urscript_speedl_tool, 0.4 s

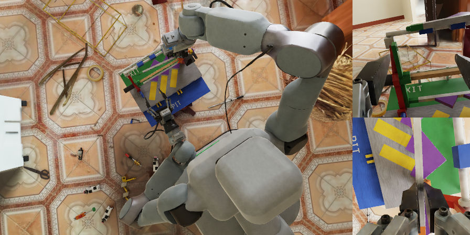R -1 999 319, -18 98 -5, -40 -3 91, 8. L -106 1029 161, -48 5 87, 87 13 47, 70. Camera 1533, 0 100 5, 100 0 0

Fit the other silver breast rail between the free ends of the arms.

speedl(in_tool([0.004, 0.007, 0.033, 0.04, -0.05, -0.18]), a=5) # right
rq_move(255) # right
speedl(in_tool([0.000, 0.000, 0.000, 0.00, 0.00, 0.00]), a=5) # left
rq_move(78) # left
